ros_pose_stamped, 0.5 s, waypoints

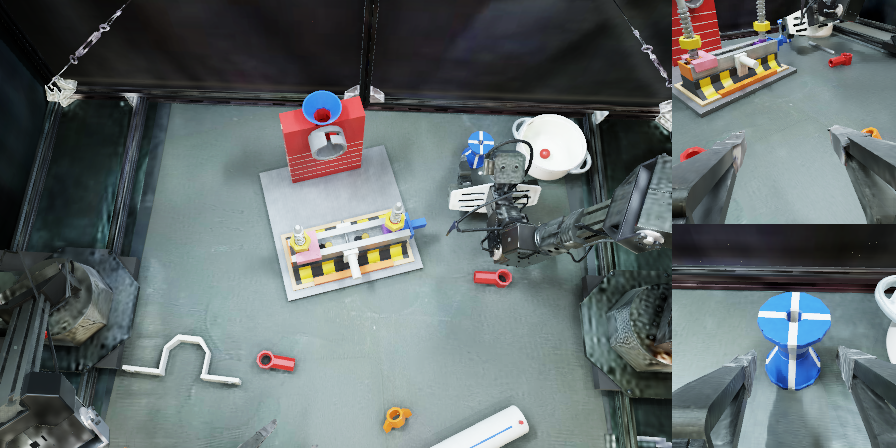R 302 -215 40, 94 8 -33, 9 -100 1, 52. L -186 86 110, 88 -46 -7, -46 -89 5, 56. Camera -180 24 943, 36 2 -93, 5 -100 0
right_pose: {position: {x: 0.3016, y: -0.2152, z: 0.0400}, orientation: {x: -0.816, y: -0.037, z: -0.576, w: 0.022}}
right_gripper: {position: 0.0523}
left_pose: {position: {x: -0.1859, y: 0.0861, z: 0.1103}, orientation: {x: 0.716, y: -0.159, z: 0.656, w: 0.179}}
left_gripper: {position: 0.0557}

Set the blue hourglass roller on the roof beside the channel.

right_pose: {position: {x: 0.3189, y: -0.2109, z: 0.0324}, orientation: {x: -0.817, y: -0.033, z: -0.576, w: 0.021}}
right_gripper: {position: 0.0521}
left_gripper: {position: 0.0567}
